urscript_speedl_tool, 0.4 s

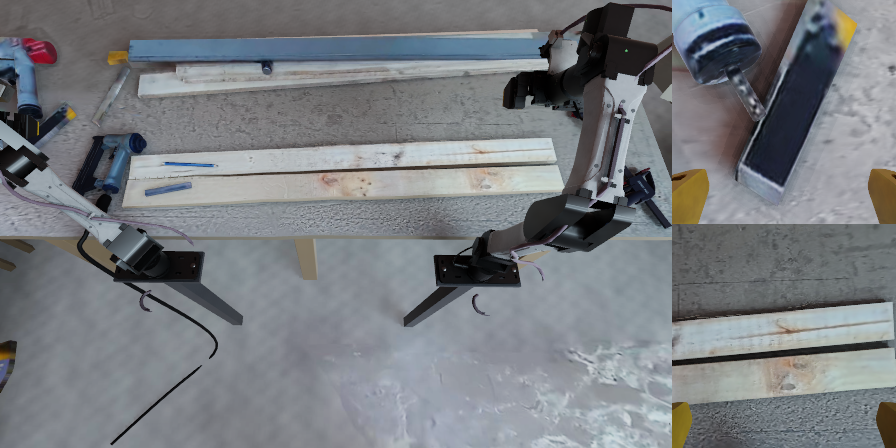R 429 613 545, 1 88 48, 100 0 -2, 94. L -833 839 633, 6 87 49, 99 0 -13, 81. Camera 924, 2 92 39, 100 -2 0

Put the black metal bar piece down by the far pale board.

speedl(in_tool([0.000, 0.000, 0.000, 0.00, 0.00, 0.00]), a=5) # right
rq_move(0) # right
speedl(in_tool([-0.007, -0.031, 0.091, 0.01, 0.01, 0.01]), a=5) # left
rq_move(33) # left
